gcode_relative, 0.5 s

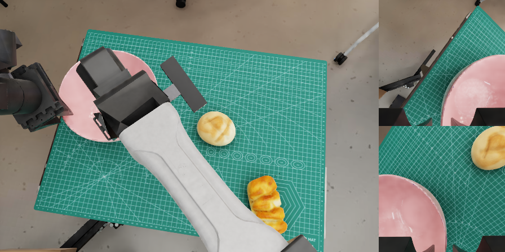R 368 123 107, 32 4 -95, -68 -68 -26, 28. L 387 265 91, 40 0 -92, 56 -79 24, 28. Camera 197 -14 690, 32 4 -95, 13 -99 0

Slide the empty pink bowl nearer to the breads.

T1 G91 G1 X2.5 Y0.3 Z-7.5 A0.3 B0.0 C0.3 S4.2
T2 G91 G1 X2.8 Y-0.2 Z-7.5 A0.0 B-0.2 C0.1 S4.0
